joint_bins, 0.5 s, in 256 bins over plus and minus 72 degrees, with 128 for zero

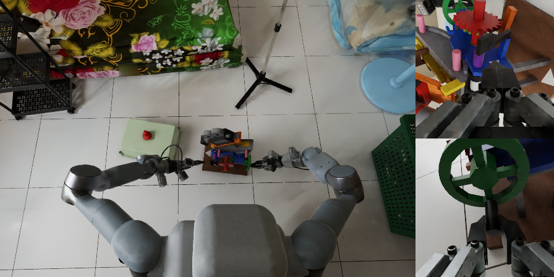R joints -11 50 -88 42 77 35 -64, 388 -188 108, -3 87 -48, 96 -11 -26, 15. L joints 3 -41 93 -78 45 -15 -36, 390 72 175, 21 -88 -42, -10 41 -91, 0. Camera 59 51 1515, 32 0 -95, 0 -100 0

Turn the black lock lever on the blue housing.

129 115 135 149 114 123 138 0 128 128 128 128 128 128 128 0
